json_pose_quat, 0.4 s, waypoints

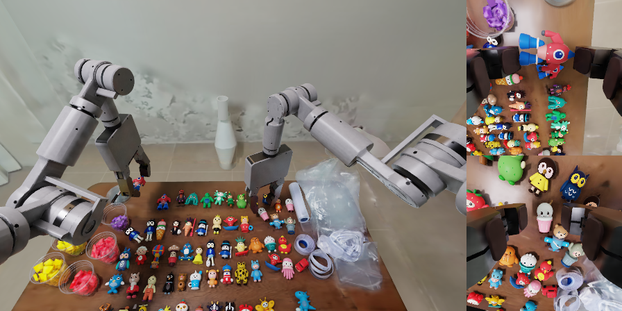R 571 -111 54, 0 0 -100, 40 -92 0, 64. L 615 363 131, 0 0 -100, 99 -14 0, 66. Base. Camera 60 1 801, 73 0 -68, 0 -100 -1
{"right": {"position": [0.571, -0.111, 0.054], "rotation": [0.000, -0.979, -0.206, 0.000], "gripper": 0.064}, "left": {"position": [0.615, 0.363, 0.131], "rotation": [0.001, -0.754, -0.656, -0.002], "gripper": 0.066}, "base": [0.000, 0.000, 0.000]}

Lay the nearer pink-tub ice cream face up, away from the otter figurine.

{"right": {"position": [0.571, -0.112, 0.051], "rotation": [0.000, -0.986, -0.164, 0.000], "gripper": 0.063}, "left": {"gripper": 0.060}}
